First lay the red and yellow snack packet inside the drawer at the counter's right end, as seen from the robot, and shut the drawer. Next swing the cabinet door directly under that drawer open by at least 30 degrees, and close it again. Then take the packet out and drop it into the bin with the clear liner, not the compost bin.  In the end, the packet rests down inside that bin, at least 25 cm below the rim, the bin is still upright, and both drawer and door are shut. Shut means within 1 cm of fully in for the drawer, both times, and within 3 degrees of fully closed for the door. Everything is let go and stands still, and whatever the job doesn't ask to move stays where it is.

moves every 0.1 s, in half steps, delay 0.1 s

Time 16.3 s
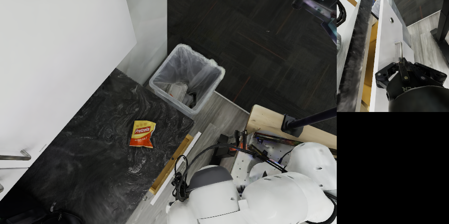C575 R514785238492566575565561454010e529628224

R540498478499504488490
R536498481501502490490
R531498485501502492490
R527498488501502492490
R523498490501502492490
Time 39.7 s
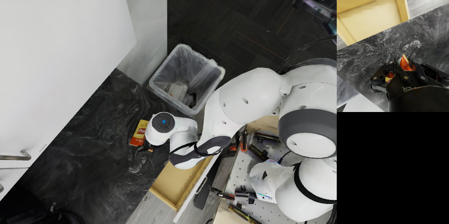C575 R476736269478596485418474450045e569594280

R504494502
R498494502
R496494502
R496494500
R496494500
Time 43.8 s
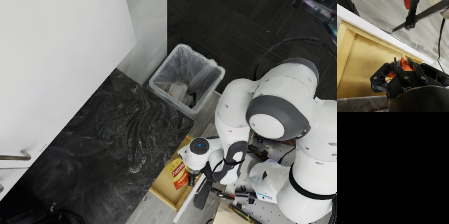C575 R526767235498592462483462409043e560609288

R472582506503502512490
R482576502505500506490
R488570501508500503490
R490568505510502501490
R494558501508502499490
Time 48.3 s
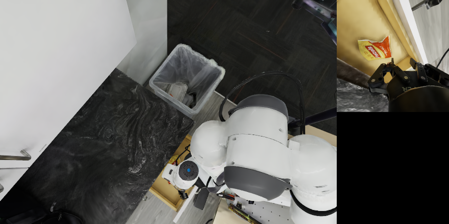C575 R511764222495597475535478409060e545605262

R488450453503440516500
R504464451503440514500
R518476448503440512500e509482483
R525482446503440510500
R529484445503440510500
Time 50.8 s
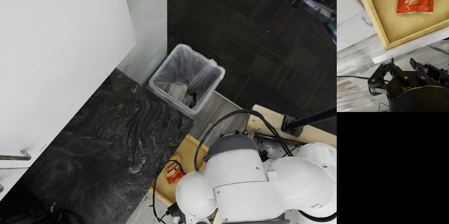C575 R524774194497600498583504555060e536611240

R438500528512478521500
R423498537516482527500
R410496546521486530500
R400492551521490534500
R398490551523490536500
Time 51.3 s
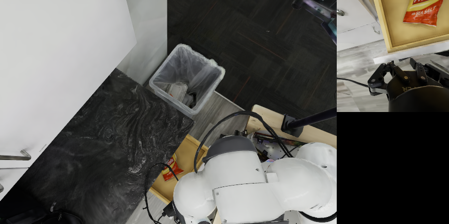C575 R514776201483598506574508566060e536611240

R398486551523490536500
R402484549521490536500
R404484547521488534500
R408484546521488534500
R410486546523490534500
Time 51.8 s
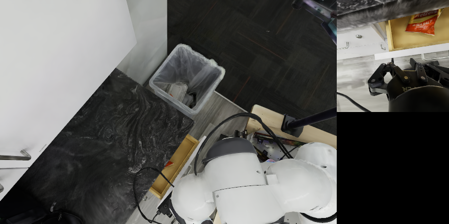C575 R498775212462590519566513574060e536611238

R412488544523490532500
R436492528516494523500
R444498523516498517500
R452504520517500513500
R456508520519500512500
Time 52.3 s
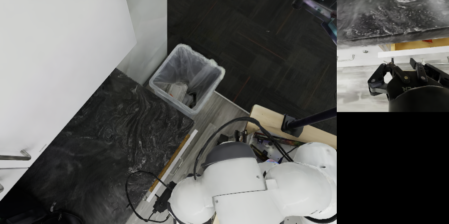C575 R486773220447580528561514578060e535612236

R467508513515500507500
R471510511514500505500
R475510510514502503500
R479510512514502501500
R481510510514502501500
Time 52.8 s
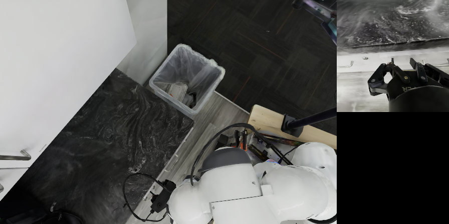C575 R480773223441573534561512579060e534614233

R483512510514502499500
R483512510514502499500
R485512509514502497500
R487512507512502497500
R492512505510502495500
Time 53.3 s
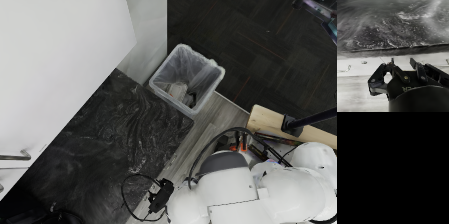C575 R477773225439570538561509579060e533616232

R496512504508502495500
R496512504508502495500
R496510504506502495500
R497510506505502493500
R499510506505502493500
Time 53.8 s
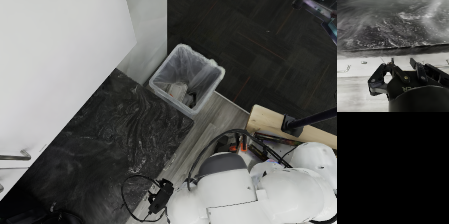C575 R477773225439569539561509579060e533617231

R499510506506502495500
R497508506
R499508506
R499506506
R499504506
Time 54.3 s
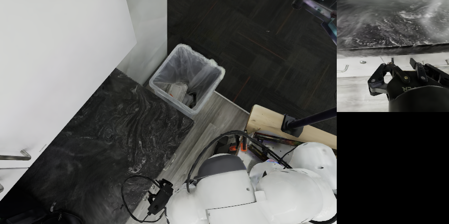C575 R477774225440569541561506579060e533617230

R499504506
R499502506
R497502506
R497500506
R496500504
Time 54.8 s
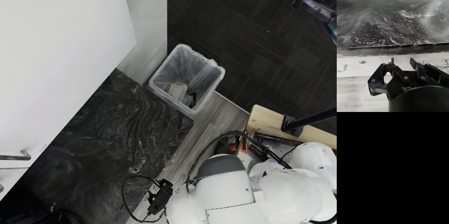C575 R477774225441569542561505579060e532618230

R496500504
R496500504
R496500504
R496500504
R513516487499498488485
R527534469500496478485
R536554457498494472488
R541572444497492470500
R539588438494492472500
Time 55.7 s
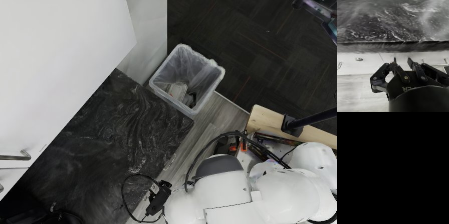C575 R478779224447574543561498579045e531622230

R535598439494492476500
R525604442492494483500
R519606446493494485500
R514608449491496487500
R512608451491496489500
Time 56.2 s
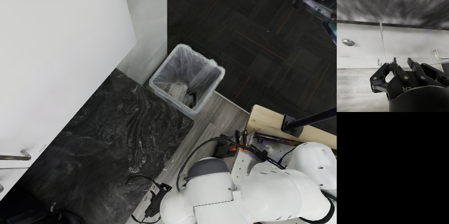C575 R479793219453578542559493580045e527633228

R512580455491496491500
R511572461491496491500
R509564463491496493500
R507560465491496493500
R511546467491496493500
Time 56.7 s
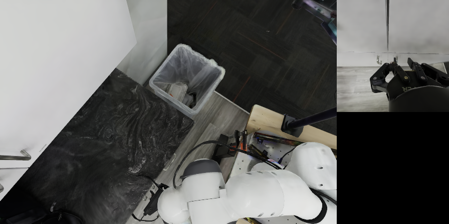C575 R477808218455579541559492580045e525647228

R511540469492496495500
R512534473493496495500
R510530473493494495500
R512528473492494495500
R514528473492496495500
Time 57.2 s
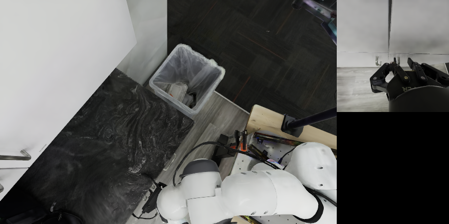C575 R475813219455579541559491580045e525653228

R514526473492496495500
R516526473492494495500
R516524473492494495500
R517518470492496495500
R517514470492496495500
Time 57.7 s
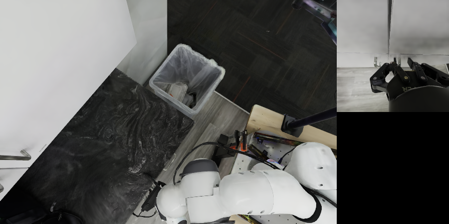C575 R474817220456580541559491580045e525656228

R517508470492496495500
R517506470492496495500
R519504470494496497500
R520504472494496497500
R518504474494496497500
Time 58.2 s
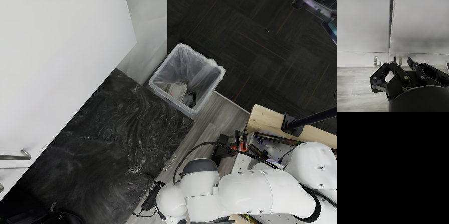C575 R474817219456580540558492581045e525657228

R516502476496496496500
R513500485
R509498491
R506498497
R502496502
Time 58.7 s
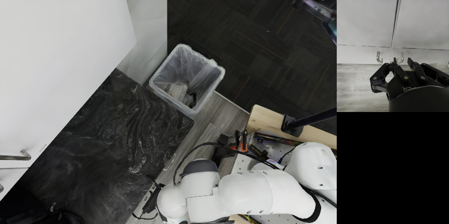C575 R476818216457582538557493582045e525657228

R498496504
R498496504
R498496504
R498496504
R498496504
R498496504
R498496502
R498496502
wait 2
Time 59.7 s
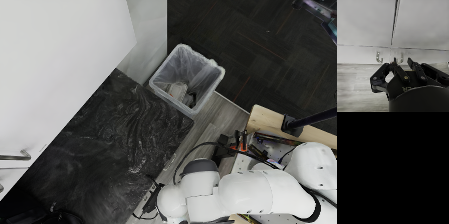C575 R476818216457582538557493582045e525657228

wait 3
R502500500500500500460
R502500500500500502460
R502500500500500502460
R500500500500502502467
R500500498498502500476
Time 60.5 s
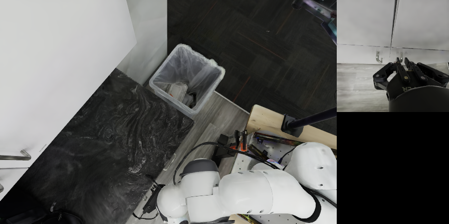C575 R476818216456582538556492582015e525657228

R502500498498502500485
R525500490493496495490
R548500478489488487490
R571502466484480481490
R587502460482476476490
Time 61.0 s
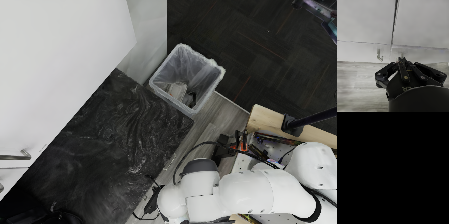C575 R480818214457584533553494585010e525656229

R595502459482474474490
R599502461483474471490
R599502465485474471490
R600502469485472471490
R600502473487470471490
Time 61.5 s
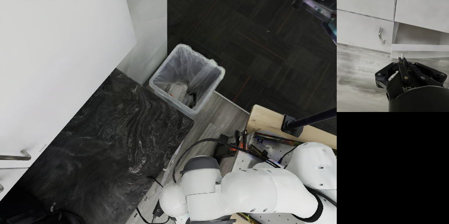C575 R496818206465592519540496592010e525652231

R598502477487468469490
R599502481489468469490
R599502485489470469490
R597502489491470471490
R598502493491470471490
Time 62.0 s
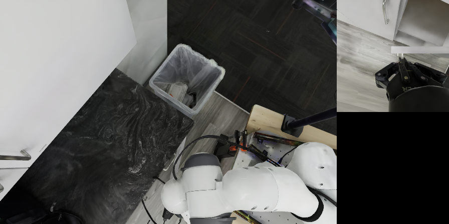C575 R513818202479597508524498597010e525650233

R592502496491470471490
R582502501494474474490
R566502502496476478490
R545502504497482484490
R537502507499484486490
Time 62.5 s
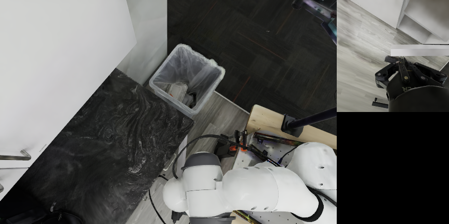C575 R526818201491600502511499599010e525650233

R531502507499486488490
R529502507499486488490
R529502507499488488490
R527502508499488488490
R525502508499490488490
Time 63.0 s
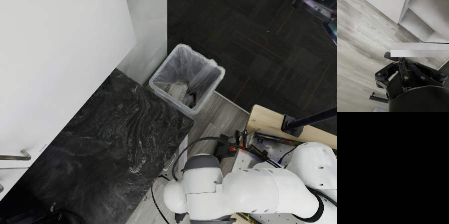C575 R532818200496600500505500600010e525651231

R525502508499490488490
R523504508499490490490
R517504507499492492490
R511504507499494492490
R507504507499496494490
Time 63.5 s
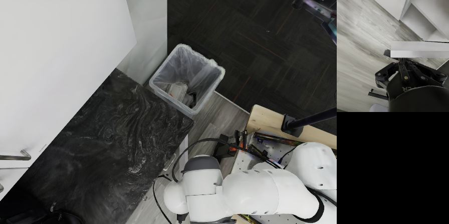C575 R535818201499600500502500600010e525651230

R505504508501496494490
R503504506501496494490
R503504506501496494490
R501504506
R497504506
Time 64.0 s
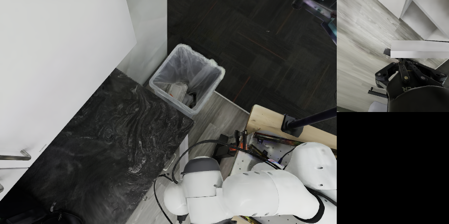C575 R536818201502600500501500600010e525651229

R497504506
R497504506
R497504506
R497504506
R497504506
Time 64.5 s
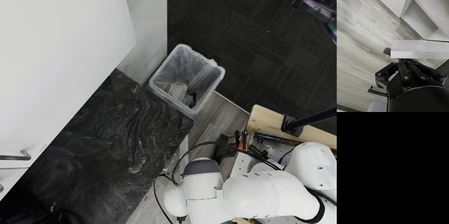C575 R536817201503600500500500600010e525651229

R468504505501508510490
R440504505504516518490
R414504506504524526490
R394504507507530532490
R389502512509532533490
R389502514509532535490
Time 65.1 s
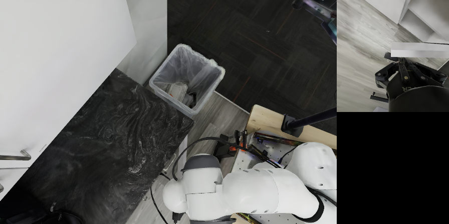C575 R526818201495600501508499600010e525651232

R391502518511532535490
R393502521511532535490
R396502525511532533490
R398502527511532533490
R400502531513532533490
